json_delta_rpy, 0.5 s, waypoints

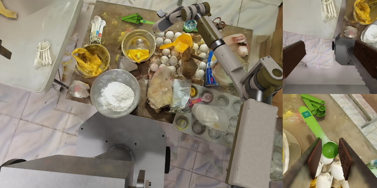R 744 -181 108, 39 31 -87, 69 -72 5, 27. L 406 385 406, -3 0 -100, 2 -100 0, 84. Camera 175 -174 1041, 20 5 -98, 9 -100 -4

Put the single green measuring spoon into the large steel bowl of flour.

{"right": {"position": {"x": -156.0, "y": 85.8, "z": 98.2}, "rotation": {"roll": -2.3, "pitch": 0.2, "yaw": 0.2}, "grip": 0.00}, "left": {"position": {"x": 1.1, "y": 0.1, "z": 2.0}, "rotation": {"roll": 0.0, "pitch": 0.1, "yaw": 0.0}}}
